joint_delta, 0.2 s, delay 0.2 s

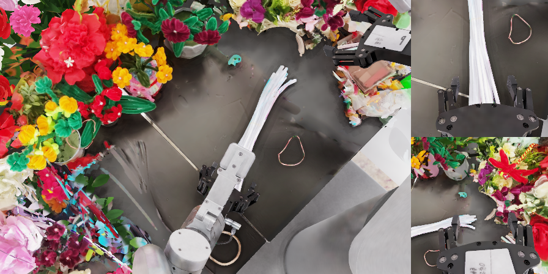R joints -58 14 0 -127 8 14 0, 265 -213 217, 82 13 -56, 15 -99 -2, 70. L joints 12 31 34 -90 10 10 -38, 245 58 58, 20 -65 -73, -96 -29 0, 70. Camera 162 208 962, 18 -18 -97, -71 -71 0

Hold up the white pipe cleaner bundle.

L479473512579510454511500
